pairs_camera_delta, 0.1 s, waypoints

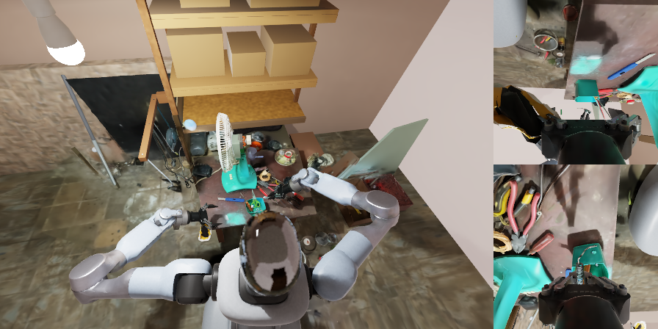R 134 198 1246, -65 45 62, -3 80 -60, 14. L -146 280 1147, 85 6 52, -30 -76 58, 103. Camera 1216, 2 -62 -78

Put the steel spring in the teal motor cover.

R: position x=-43 y=+17 z=-22 rotation rx=-0.8 ry=-7.7 rz=-3.4 grip=-14 | L: position x=+0 y=+0 z=+0 rotation rx=+0.0 ry=+0.1 rz=+0.0 grip=+1
